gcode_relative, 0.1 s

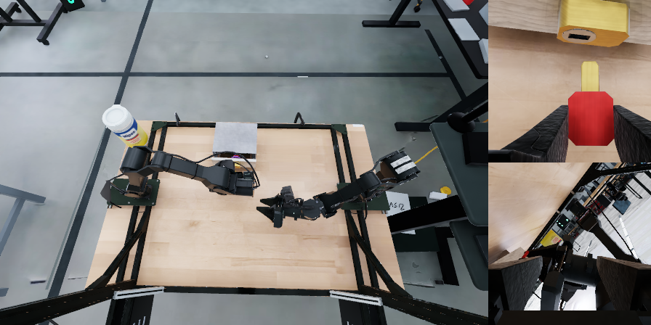R -74 -47 141, 18 96 -20, -61 27 74, 59. L 53 62 85, 49 -15 -86, 2 -98 18, 23. Camera -243 14 920, 40 1 -92, 2 -100 0

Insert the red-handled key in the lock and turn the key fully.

T1 G91 G1 X0.0 Y0.0 Z0.0 A0.0 B0.0 C0.0 S59.7
T2 G91 G1 X1.7 Y1.1 Z-1.4 A1.3 B0.0 C-0.3 S0.0
